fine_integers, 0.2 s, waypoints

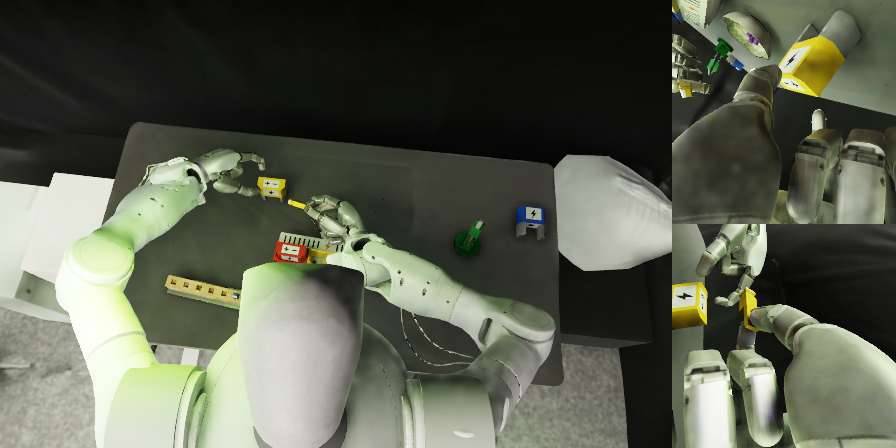R 468 22 164, 32 95 -2, -63 23 74, 2, tips -44 -86 192, -43 -94 191, -29 -73 101, -9 -77 96, 10 -85 87. L 566 156 91, -7 -64 -77, 99 -12 1, 54, tips -51 65 198, -50 129 198, -23 80 98, -2 81 92, 15 86 84. Camera 33 -36 1199, 35 -1 -94, 1 -100 1
46807,2230,16380,-3787,18112,15556,215,-4429,-8583,19171,-4261,-9362,19103,-2903,-7328,10077,-895,-7663,9603,1046,-8463,8709,56637,15623,9058,19342,17168,-6931,5398,-5135,6475,19841,-5015,12932,19765,-2314,8014,9821,-225,8114,9247,1493,8581,8393

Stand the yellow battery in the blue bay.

46808,2229,16379,-3791,18106,15558,0,-4450,-8526,19210,-4273,-9389,19118,-2904,-7330,10075,-895,-7663,9603,1045,-8463,8709,56382,14329,7258,19357,17074,-7013,5638,-5105,6546,19832,-4982,12844,19757,-2314,8014,9821,-225,8114,9246,1493,8581,8393
